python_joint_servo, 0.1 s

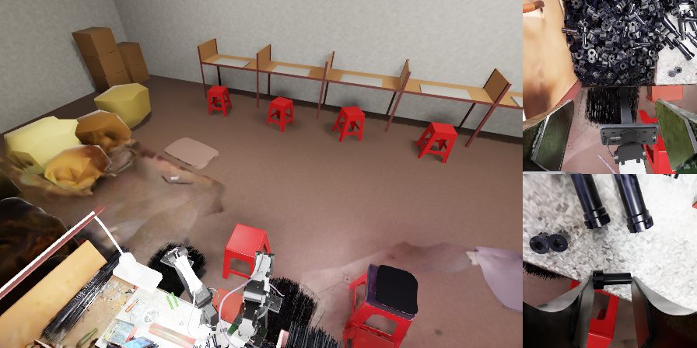R joints 61 128 106 -52 12 35, 237 101 42, 31 15 -94, 42 -91 -1, 38. L joints 10 85 111 -86 5 11, 279 351 310, 51 1 -86, -3 -100 -3, 87. Camera 534 513 1500, -69 -28 -67, -38 93 0
right.servo_j([1.072, 2.230, 1.846, -0.899, 0.201, 0.618])
right.gripper.move(0.038)
left.servo_j([0.175, 1.480, 1.938, -1.504, 0.083, 0.188])
left.gripper.move(0.087)

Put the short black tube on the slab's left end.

right.servo_j([1.072, 2.257, 1.867, -0.892, 0.222, 0.622])
right.gripper.move(0.000)
